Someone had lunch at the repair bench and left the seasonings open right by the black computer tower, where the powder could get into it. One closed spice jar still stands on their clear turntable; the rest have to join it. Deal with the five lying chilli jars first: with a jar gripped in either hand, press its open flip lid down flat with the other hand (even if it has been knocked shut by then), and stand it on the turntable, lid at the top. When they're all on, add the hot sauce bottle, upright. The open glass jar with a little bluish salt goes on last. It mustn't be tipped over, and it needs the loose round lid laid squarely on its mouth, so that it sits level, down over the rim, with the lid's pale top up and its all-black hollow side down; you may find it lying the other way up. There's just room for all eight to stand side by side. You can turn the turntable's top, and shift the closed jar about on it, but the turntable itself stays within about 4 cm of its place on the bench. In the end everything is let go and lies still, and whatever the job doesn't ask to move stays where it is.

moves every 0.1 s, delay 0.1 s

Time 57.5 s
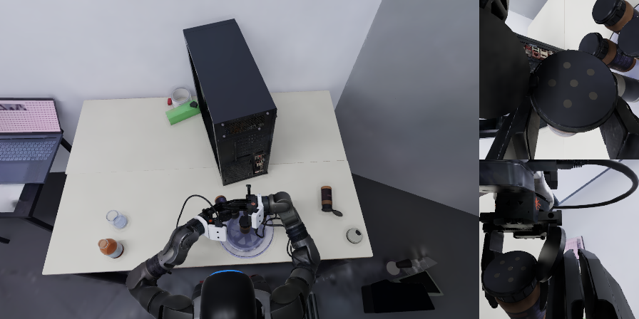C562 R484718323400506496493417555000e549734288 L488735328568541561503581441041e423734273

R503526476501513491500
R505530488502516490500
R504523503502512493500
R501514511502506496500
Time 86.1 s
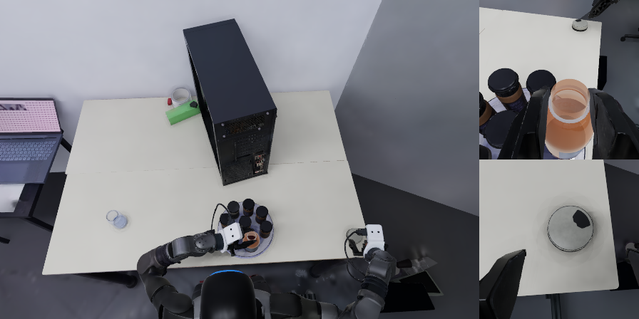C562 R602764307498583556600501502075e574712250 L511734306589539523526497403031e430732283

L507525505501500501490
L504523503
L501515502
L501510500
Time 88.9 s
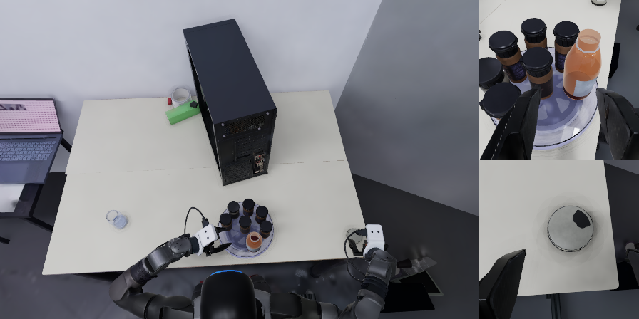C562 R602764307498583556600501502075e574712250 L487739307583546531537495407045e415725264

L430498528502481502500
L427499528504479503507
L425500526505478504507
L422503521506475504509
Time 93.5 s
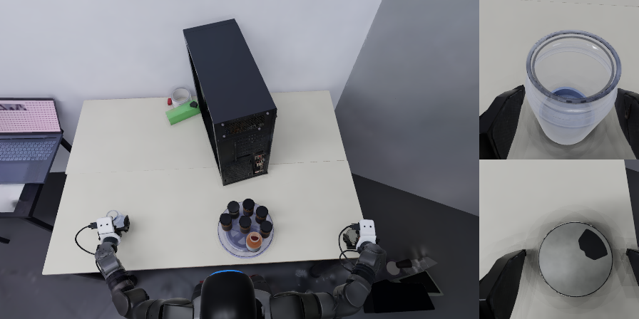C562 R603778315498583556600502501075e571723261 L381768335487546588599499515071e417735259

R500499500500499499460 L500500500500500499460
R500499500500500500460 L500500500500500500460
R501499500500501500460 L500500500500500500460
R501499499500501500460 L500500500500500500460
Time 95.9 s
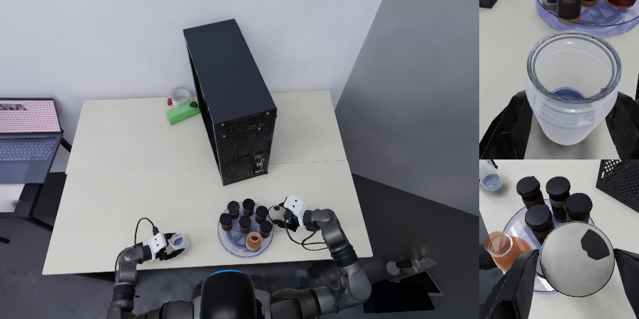C562 R523734322423559525538510592055e571710268 L450762307582546533539498408052e415732245

R431505478503474503490 L528515485500517500490
R433516478503477502490 L514514492500508500490
R434521479503479501490 L505510497500503500490
R435526480504481500490 L501504500
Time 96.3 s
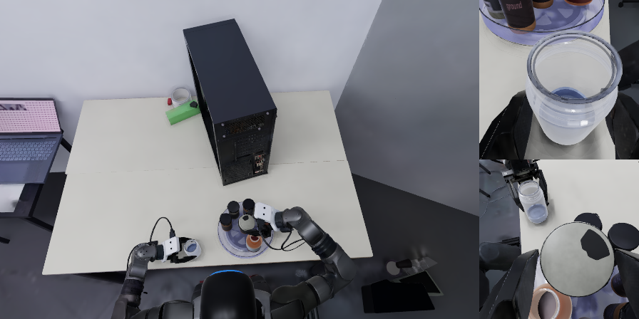C562 R499735314416554502506506600055e565717280 L459766302587546517520498402052e416735248

R437529480504482499490
R442530482504484499490
R447529484504486498490
R462521489504491499490 L500499501
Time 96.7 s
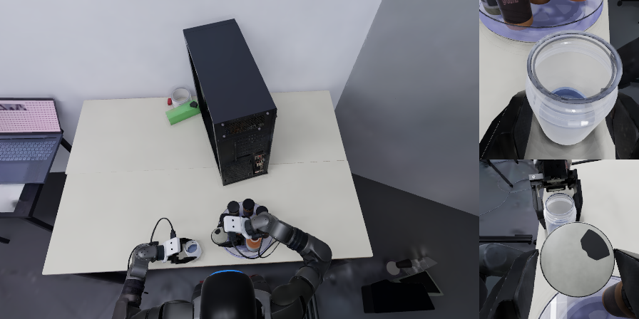C562 R478746306418555485484504599055e553726290 L459767302587547516519497402052e416735248

R474514492503494499490 L500498501
R486505496502497500490
R491499498502497501490
R494496499502498502490
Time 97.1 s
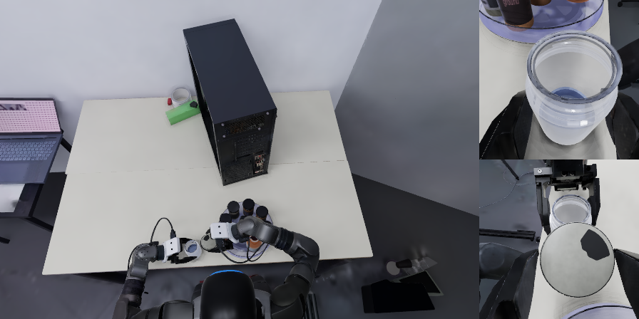C562 R470752304420557481479502598055e546730293 L459767302587546516520498402052e416735248

R494494498502498503490
R494494497501498502490
R494494497501498502490
R496495498
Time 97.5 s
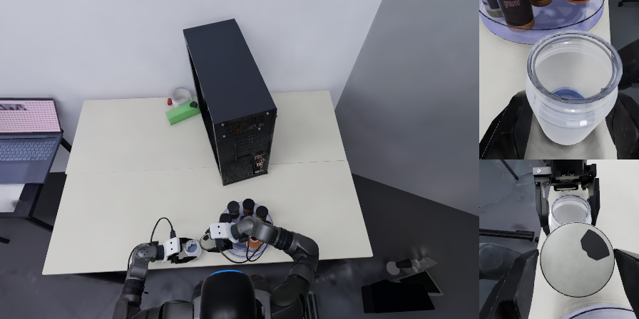C562 R470752304420557481478501598055e546730293 L459767302587546517520498402052e416735248

R498497499
R499497500
R499498500
hold
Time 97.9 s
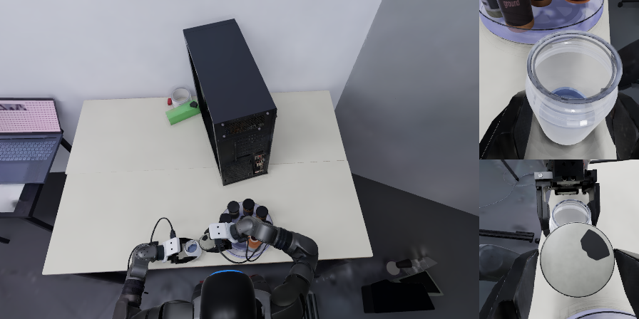C562 R469751303419556481478501597055e546730293 L459767302587546517520498402052e417735248

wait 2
L500503500
L500506500
L499505500500500500519
L499504500500501501519
L500503500500501501516
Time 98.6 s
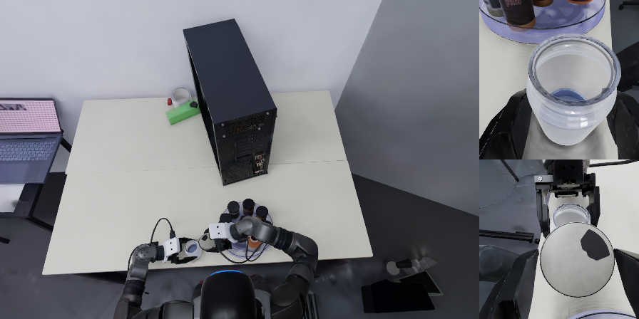C562 R469751303419556481478500597055e546730293 L459767302588545517520498402061e417736248

L500503500
L500504499
L500503499
L500503499
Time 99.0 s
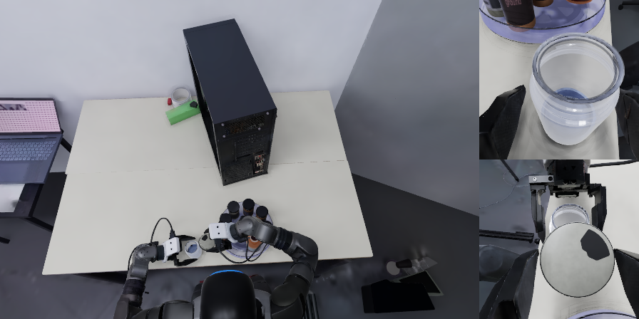C562 R469751303419556481477500597055e546730293 L459768302588545517520498402071e417736249

hold
hold
hold
hold
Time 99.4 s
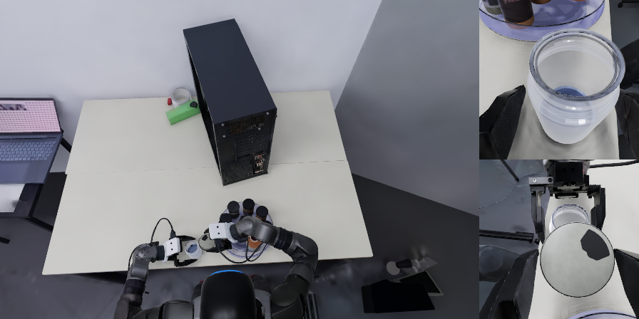C562 R469751303419556481477500597055e545730293 L459768302587546517520498402071e417736249

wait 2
R496501499
R492502499499500501490
R483507498498501501490
R478512498497503500490
R477513498498502500490
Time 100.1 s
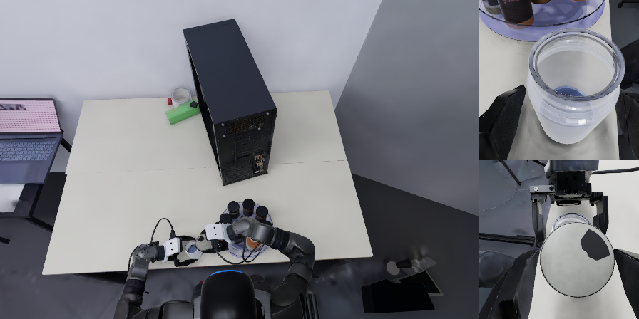C562 R464751302418554480477502597055e543731294 L459768302587546517520498402071e417736249

R482514500
R486511501
R488508500
R490506499
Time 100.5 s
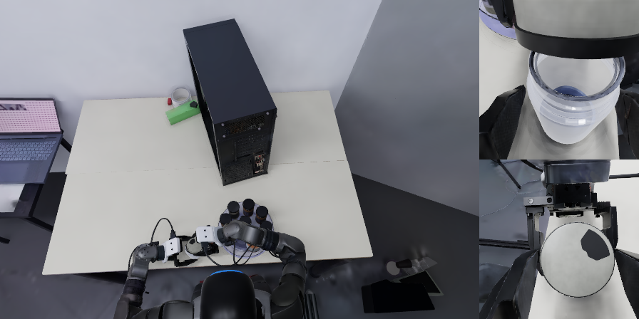C562 R458754301418553480478503597055e536734294 L459768302587546517520498402071e417736249

R491505499
R494504500
R496504500
R498504500500501497490
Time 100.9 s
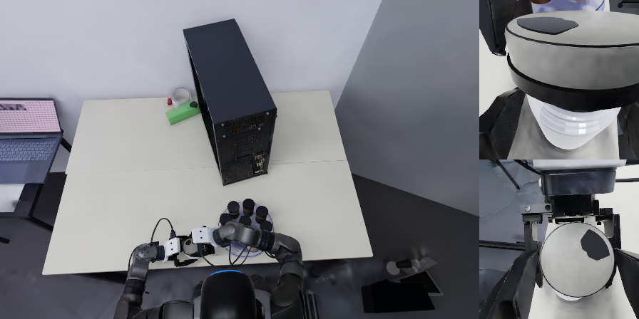C562 R455755301418553480478503598055e533734295 L459768302587546517520498402071e417736249

R499504500501501494490
R500505500501500490490
R501506499501500486490
R501507499501501484490
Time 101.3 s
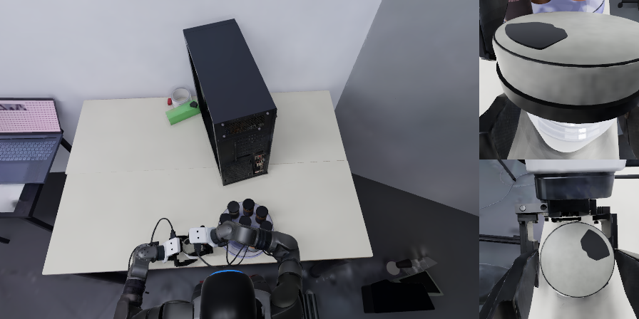C562 R454755301421558482479501598055e531733296 L459768302587546517520498402071e417736249

R502509499501501483490
R503510500501501482490
R504510501501502482490
R504510501501502483490
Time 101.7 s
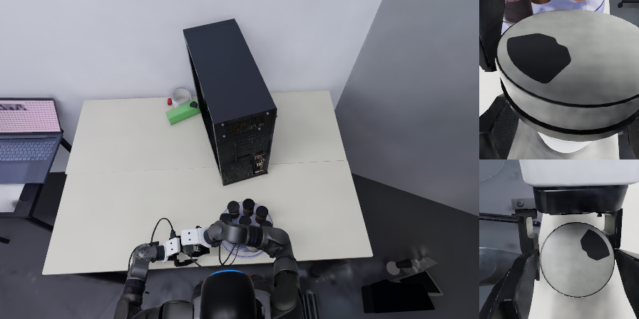C562 R453756301434574484478502598055e524726299 L459768302587546517520498402071e417736249

R505510501501502484490
R505510501501502488490
R505509502500502492490
R504506502500501495490
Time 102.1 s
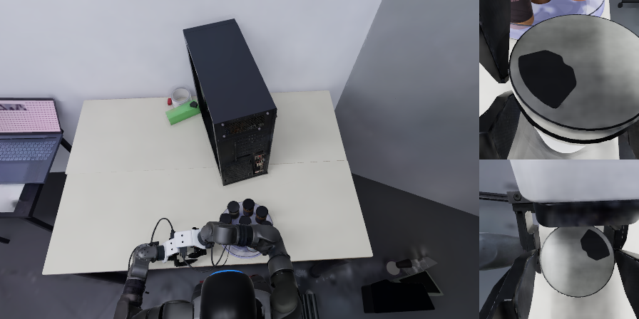C562 R453757300446583486479503598055e517722300 L459768302587546517520498402071e417736249

R502504501
R502503500
R502503501
R502502501
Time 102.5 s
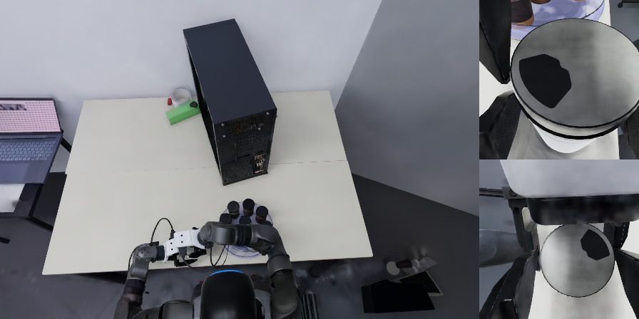C562 R454758301448584487480503598055e517721300 L459768302587546517520498402071e417736249

R502502501
R501502501
R501502501
R501501501
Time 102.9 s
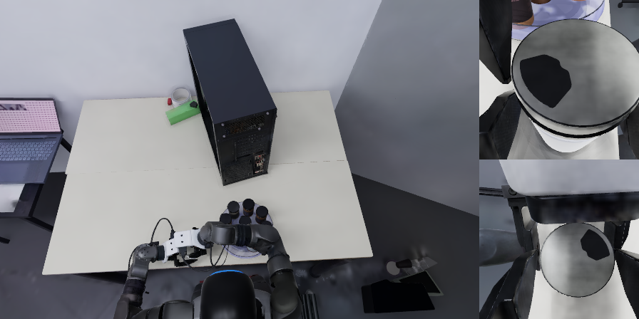C562 R454758301448584486480503598055e516721300 L459768302587546517520498402071e417736249

R502501500
hold
hold
R501501500500500500517
R501501500500501500517
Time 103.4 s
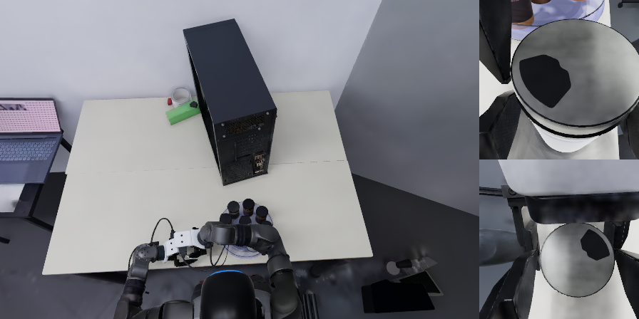C562 R454758301448585487480503598056e517721300 L459768302587546517520498402071e417736249

R500500500500500500514
R497497500
R496497499
R498498499
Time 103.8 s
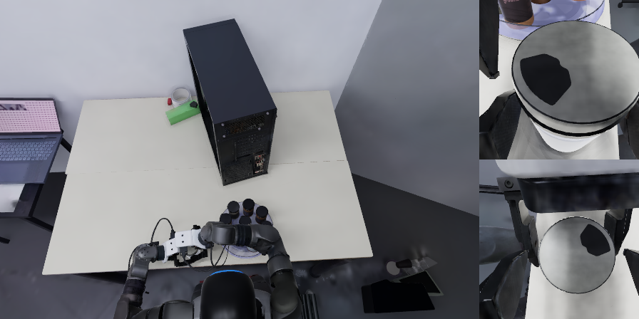C562 R455759301449585487480503598071e517721300 L459768302587546517520498402071e417736249

hold
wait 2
R502495501
R506490501
R516479502
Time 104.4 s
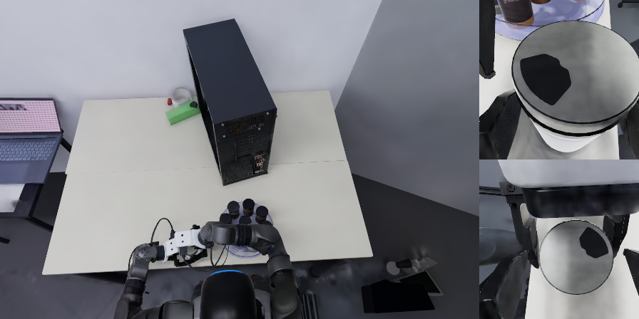C562 R455758301449585487480503598071e517720300 L459768302587546517520498402071e417736249

R525471502
R528470501
R526473499
R516484498e516484502
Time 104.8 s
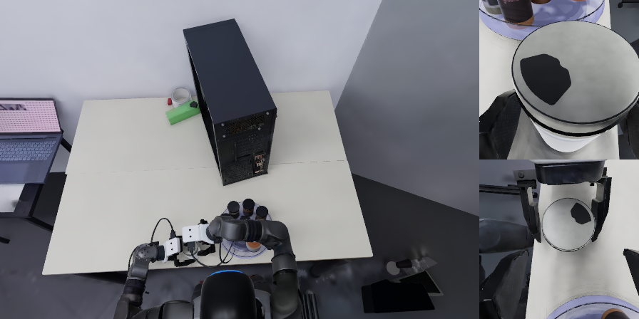C562 R463748303448585488480502598071e523716302 L459768302587546517520498402071e417736249

R507493498e509489501
R501500497
R500502500
R501501502
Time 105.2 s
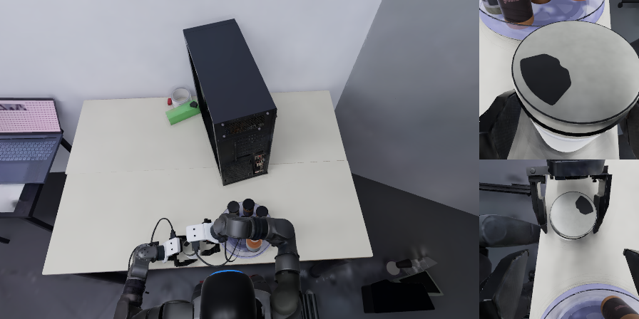C562 R465745302448585486479503598071e526712303 L459768302587546517520498402071e417736249

R501501502
hold
hold
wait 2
L500500500500500500460
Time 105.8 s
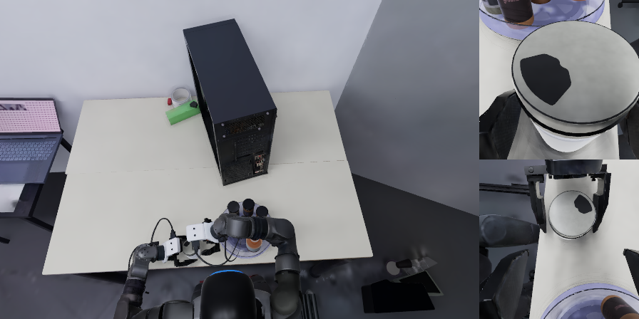C562 R465745302449585486480503598071e526712303 L459768302587546517520498402071e417736249

L500500500500500500460
L500500500500500500460
L500500500500500500460
L500500500500500500460
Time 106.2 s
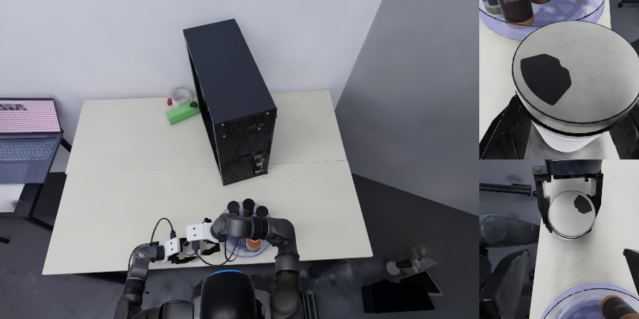C562 R465745302449585487480503598071e526712303 L459768302587546517520498402052e417736249

L500500500500500500460
R509498504500504505500 L500497500
R518495507500508509500 L500494500
R538487514502515518500 L501482500
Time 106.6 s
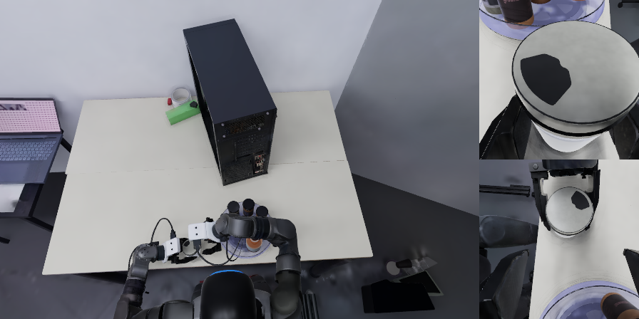C562 R468746304446583488483503599071e531714302 L459768302587546516519498402052e417736248

R552479518505519525500e578520466 L502472501
R562474520509521526500e584513449 L511464501501496499490
R559471515512519524500 L519463501501492498490
R556470512512517518500 L531474501501488498490
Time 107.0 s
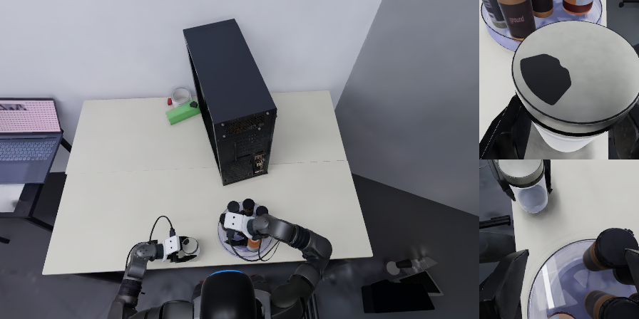C562 R489743312428569509512500599071e555720290 L461760302586547518522498402052e414731247

R560469515512517512500 L538486502501485498490
R559472515513516507500 L541489503500484499490
R558477514513516505500 L541488503499485499490
R561480515517518503500 L542492503498487499490
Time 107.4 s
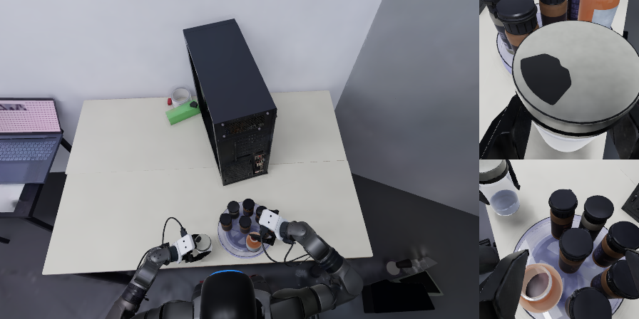C562 R511738316424558531535496594071e571719267 L473754305582546535539500408052e414731247

R566482516520520501500 L542498501498489500490
R568486516523523499500 L539505499497492501490
R569490515524524497500 L536508497497493501490
R553494510519518495500 L525509496497495501490
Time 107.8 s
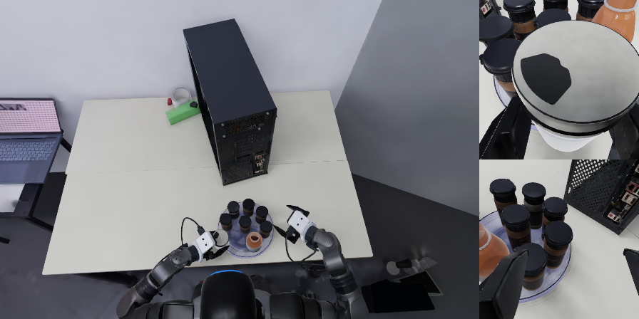C562 R533735321434545560559481579071e572724252 L488751308577544546552500414052e419738256

R538497507513513494500 L517507496498497501490
R518499502507506495500 L507505497
R508501500502503498500 L505501498
R502502499 L503500498
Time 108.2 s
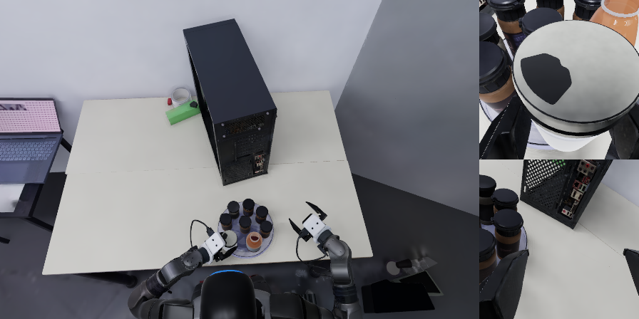C562 R544734325445537575569468565071e569729246 L493754308574546548555498417052e423742260

R501502498 L503499498
R501503498 L503498498e498497502
R501503498 L503498499
R500502498 L503498499
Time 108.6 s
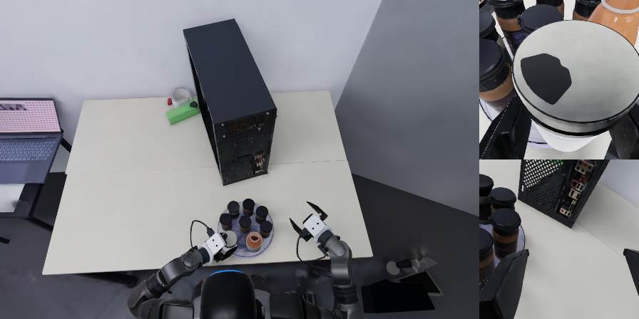C562 R545734325446537576569468565071e569730245 L493754307574547548555498417052e423742260

L502498500
hold
hold
hold
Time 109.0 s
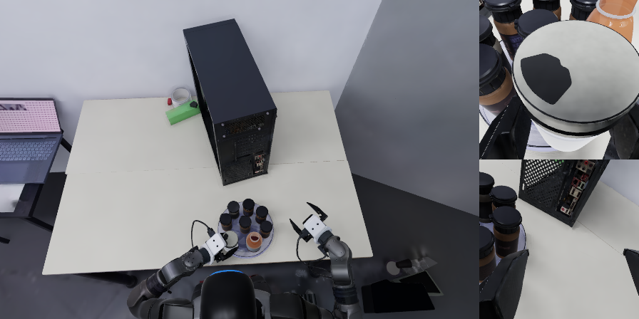C562 R545735324446537576569468565071e569729245 L494754307575546548555498416052e423742260

L503502502
L506505504
L508514506
L508522508
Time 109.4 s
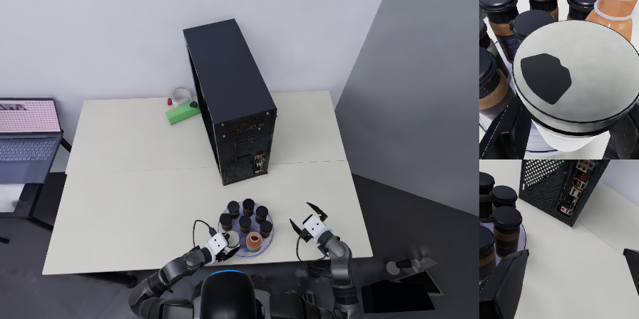C562 R545735324446537576569468565071e569729245 L495755308575546547554497416052e424742261

L506523506
L504521503
L501515502
L501509501
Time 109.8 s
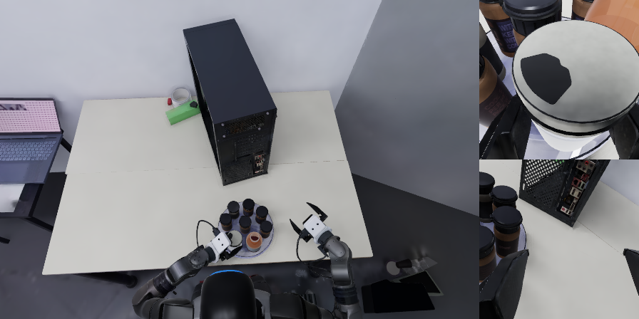C562 R545735324446537576569468565071e569729245 L497762310575546548555497417052e426744260

L500504500
hold
hold
hold
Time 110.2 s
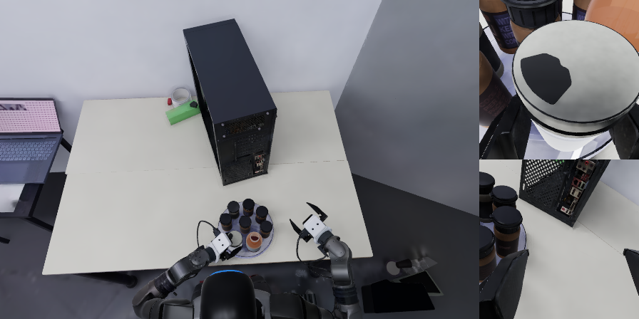C562 R545735324446537576569468565071e569729245 L497764310575546548555498417052e426745259

L500501499
L501502499
L501501500500500500515
L500500500500500500515
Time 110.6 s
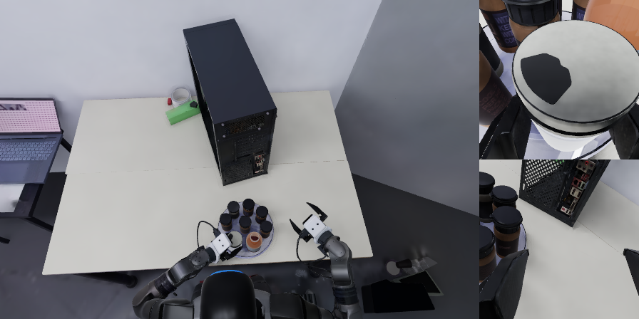C562 R545735324446537576569468565071e569729245 L497764310575546548555498416053e426745259

L500500500500500500512
hold
hold
hold
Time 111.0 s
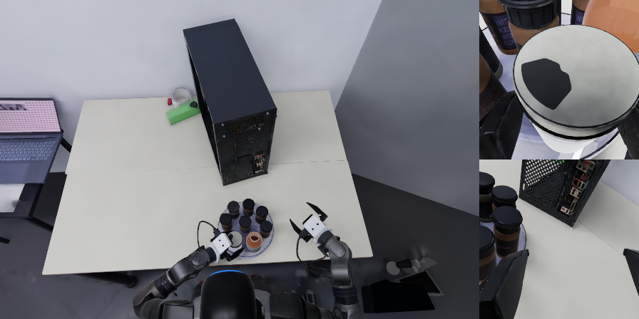C562 R545735324446537576569468565071e569729245 L497764310575545548555498416066e426745259

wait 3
L496499498
L493496496
L484488491
L479480486
L469471484
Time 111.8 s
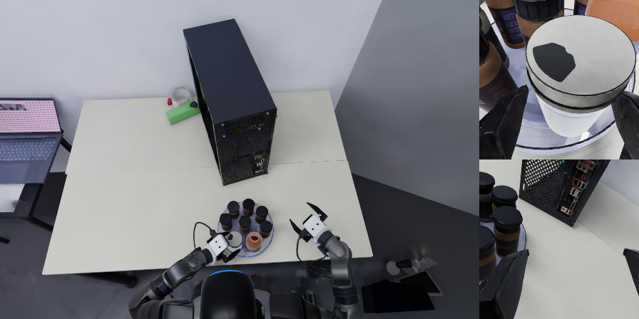C562 R545735324446537576569468565071e569729245 L493762308574547549555499417066e423742256

L465463486500500497500
L454467499500498495500
L447471511502496492500
L446475517504492494500e490465469
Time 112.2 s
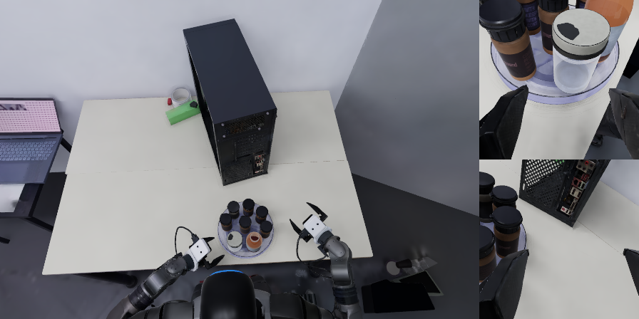C562 R545735324446537576569468565071e569729245 L478755303574548547556495417066e414730245

L450474515507490497500e495471473
L464477511507492499500
L473482510506493499500
L485488508504496499500
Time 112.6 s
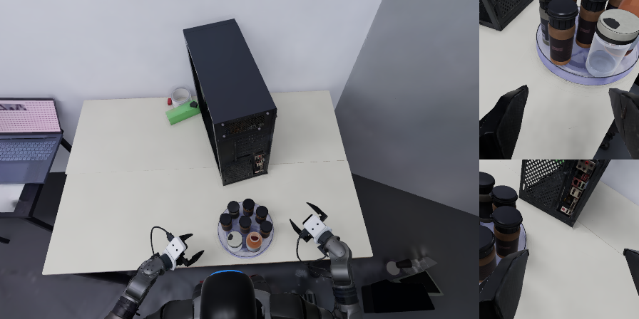C562 R545735324446537576569468565071e569729245 L462749305570544556564497423066e412721236

L492494505502497499500
L496497503
L497498502
L497498502
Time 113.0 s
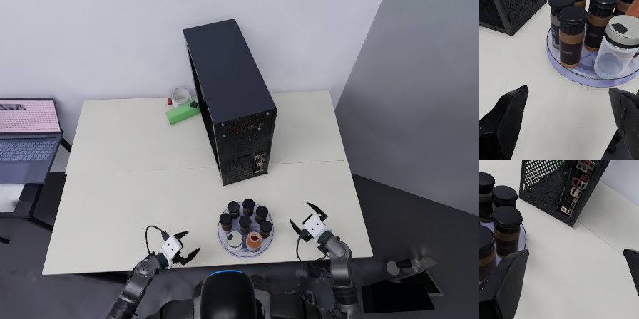C562 R545735324446537576569468565071e569729245 L460747306569543559565499424066e413720235

L497499502
L498499501
hold
hold
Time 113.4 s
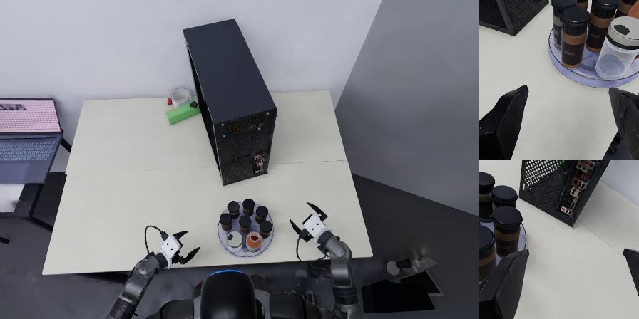C562 R545735324446537576569468565071e569729245 L460747307568543559566499425066e413720234

hold
hold
hold
hold
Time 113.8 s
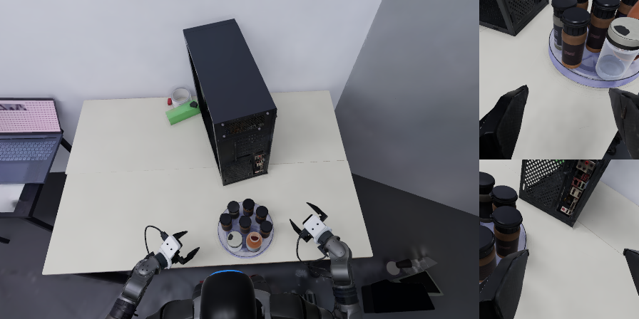C562 R545735324446537576569468565071e569729245 L460747307568542559566499425066e413720234

hold
hold
hold
hold
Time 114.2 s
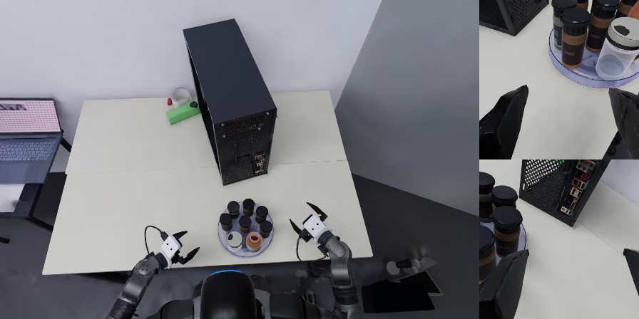C562 R545735324446537576569468565071e569729245 L460747307568542559566499425066e413720234

hold
hold
hold
hold
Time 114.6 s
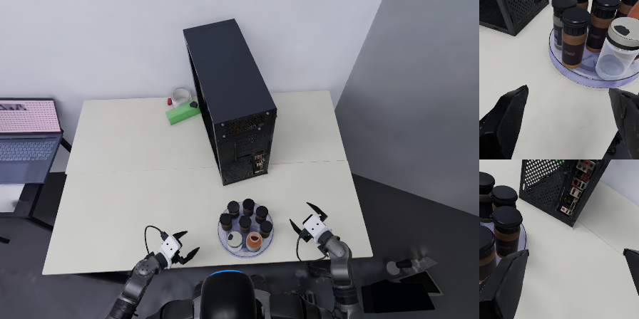C562 R545735324446537576569468565071e569729245 L460747307568542559566499425066e413720234

done
